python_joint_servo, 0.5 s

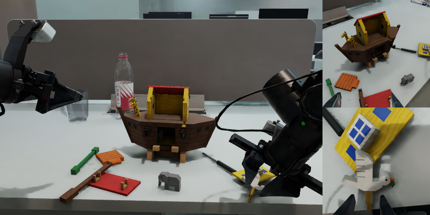R joints 26 73 27 -10 -2 49, 258 -174 25, 45 27 -85, -29 -86 -42, 26. L joints -15 38 23 -4 25 11, 254 162 199, 71 -63 -32, -66 -75 -2, 50. Camera -223 -18 306, 96 4 -26, 4 -100 0
right.servo_j([0.447, 1.278, 0.473, -0.181, -0.030, 0.849])
right.gripper.move(0.026)
left.servo_j([-0.261, 0.655, 0.406, -0.076, 0.434, 0.189])
left.gripper.move(0.050)

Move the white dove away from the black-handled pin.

right.servo_j([0.445, 1.324, 0.460, -0.118, -0.035, 0.859])
right.gripper.move(0.016)
